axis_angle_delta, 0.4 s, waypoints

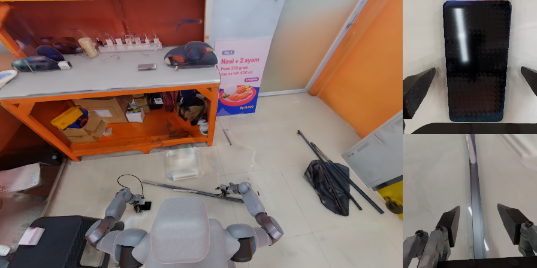R 416 -215 112, 17 69 -70, 97 -24 0, 51. L 354 441 9, -1 -19 -98, -100 1 1, 101. Camera -50 -43 1510, 63 -4 -78, -5 -100 2

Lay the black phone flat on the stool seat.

right position: 0.0 0.0 0.0; rotation: 0.19 -0.98 0.06 0.1; gripper: 5.1
left position: 0.2 0.1 -0.5; rotation: 0.15 -0.88 -0.45 0.5; gripper: 6.1
